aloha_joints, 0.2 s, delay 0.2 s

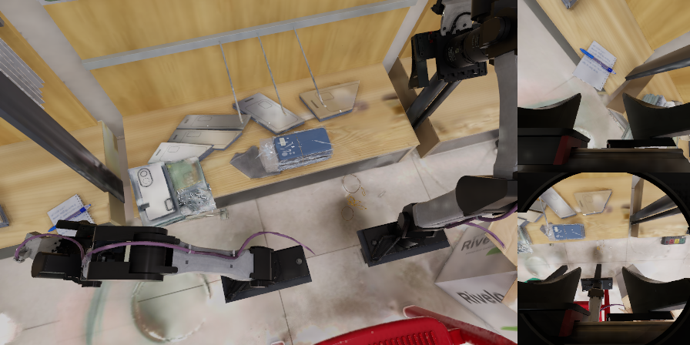R joints -12 85 110 -86 -4 -9, 275 -240 462, 48 -2 -88, -3 -100 1, 87. L joints 77 138 78 21 34 -4, 219 685 106, 70 49 -52, 71 -57 41, 87. Camera -81 225 1076, 35 -8 -93, -23 -97 0
[1.340, 2.403, 1.354, 0.364, 0.599, -0.063, 1.00, -0.204, 1.481, 1.914, -1.505, -0.078, -0.156, 1.00]

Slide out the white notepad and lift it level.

[1.351, 2.444, 1.406, 0.383, 0.602, -0.089, 1.00, -0.204, 1.481, 1.914, -1.505, -0.078, -0.156, 1.00]
